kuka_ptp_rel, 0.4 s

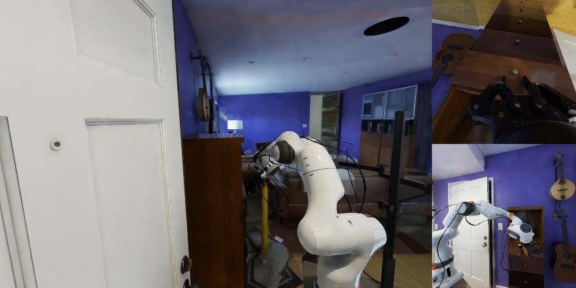R joints -60 33 -2 -94 55 126 -122, 570 459 -422, -15 66 -74, -90 -40 -17, 50. Camera -611 124 108, 89 43 -14, 43 -90 -4

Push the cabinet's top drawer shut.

PTP_REL {A1 -0.02, A2 0.28, A3 0.04, A4 0.46, A5 0.00, A6 -0.55, A7 0.00}
GRIP(49.6)
